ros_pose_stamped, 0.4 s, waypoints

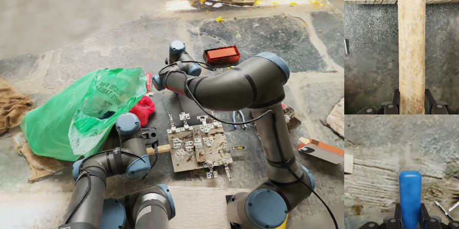R 681 -11 25, -1 0 -100, 17 -98 0, 24. L 264 182 121, 0 0 -100, -99 -13 0, 33. Camera -26 53 1012, 47 -3 -88, -6 -100 0
right_pose: {position: {x: 0.6805, y: -0.0107, z: 0.0251}, orientation: {x: 0.996, y: 0.087, z: -0.003, w: 0.001}}
right_gripper: {position: 0.0242}
left_pose: {position: {x: 0.2641, y: 0.1822, z: 0.1207}, orientation: {x: 0.753, y: -0.658, z: -0.001, w: 0.001}}
left_gripper: {position: 0.0329}

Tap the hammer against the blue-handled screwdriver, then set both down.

right_pose: {position: {x: 0.6876, y: -0.0002, z: 0.0927}, orientation: {x: 0.996, y: 0.087, z: -0.003, w: 0.001}}
right_gripper: {position: 0.0000}
left_pose: {position: {x: 0.2638, y: 0.1822, z: 0.1208}, orientation: {x: 0.753, y: -0.658, z: -0.001, w: 0.001}}
left_gripper: {position: 0.0000}
